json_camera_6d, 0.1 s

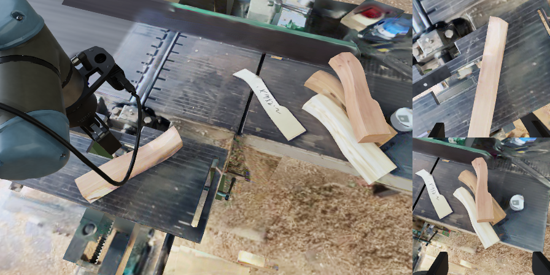R 436 -47 385, -1 -2 100, 100 2 1, 88. L -212 -7 589, 4 37 93, 71 65 -29, 87. Camera 738, 0 -46 -89
{"right": {"position": [0.436, -0.047, 0.385], "rotation": [0.021, -1.000, -0.021, 1.000, 0.020, 0.012], "gripper": 0.088}, "left": {"position": [-0.212, -0.007, 0.589], "rotation": [0.706, -0.668, 0.235, 0.707, 0.646, -0.289], "gripper": 0.087}}

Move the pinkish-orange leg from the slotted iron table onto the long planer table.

{"right": {"position": [0.436, -0.047, 0.385], "rotation": [0.021, -1.000, -0.021, 1.000, 0.020, 0.012], "gripper": 0.088}, "left": {"position": [-0.194, 0.003, 0.635], "rotation": [0.816, -0.520, 0.254, 0.578, 0.728, -0.368], "gripper": 0.087}}
